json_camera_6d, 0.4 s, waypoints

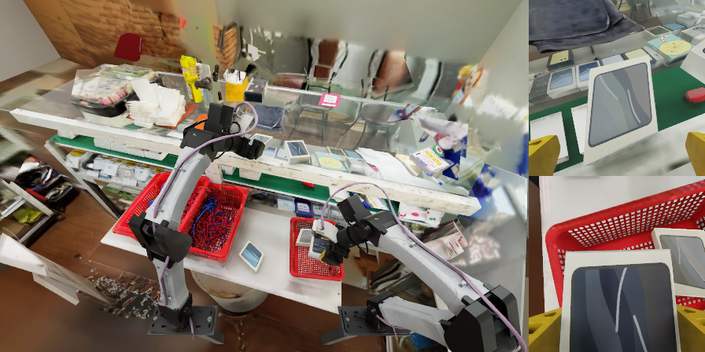R 203 245 730, -47 52 71, 31 -66 69, 66. L -53 -116 746, 46 -12 88, 83 42 -37, 87. Camera 858, 0 -66 -75
{"right": {"position": [0.203, 0.245, 0.730], "rotation": [-0.825, -0.544, -0.151, 0.306, -0.656, 0.690], "gripper": 0.066}, "left": {"position": [-0.053, -0.116, 0.746], "rotation": [0.325, -0.900, -0.290, 0.827, 0.420, -0.375], "gripper": 0.087}}

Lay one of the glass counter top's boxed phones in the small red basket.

{"right": {"position": [0.180, 0.253, 0.735], "rotation": [-0.816, -0.432, -0.383, 0.085, -0.746, 0.661], "gripper": 0.051}, "left": {"position": [-0.050, -0.122, 0.744], "rotation": [0.316, -0.895, -0.316, 0.822, 0.424, -0.381], "gripper": 0.087}}
